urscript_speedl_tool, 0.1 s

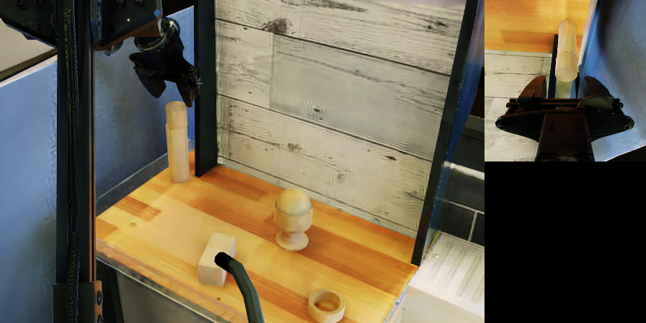R -91 362 730, 22 90 37, -87 1 50, 47. Camera 507, 0 55 84, 100 0 0

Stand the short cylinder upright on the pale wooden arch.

speedl(in_tool([0.000, 0.000, 0.000, 0.00, 0.00, 0.00]), a=5)
rq_move(38)
